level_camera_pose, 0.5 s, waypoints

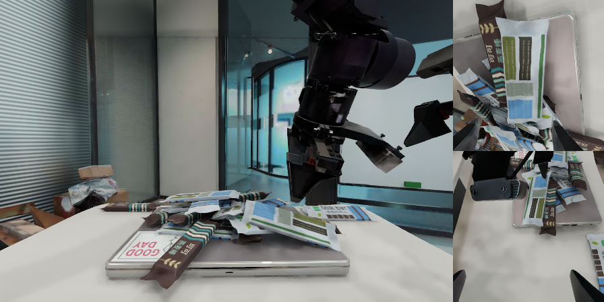R 304 0 293, -79 62 0, 2 2 100, 88. L 103 63 306, -14 91 39, -27 35 -90, 63. Camera 181, 0 5 100, 100 0 0
R576500323421562500502502600088 L526516327486591539473535410063

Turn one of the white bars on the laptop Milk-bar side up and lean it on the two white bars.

L525529330487590541473537411061
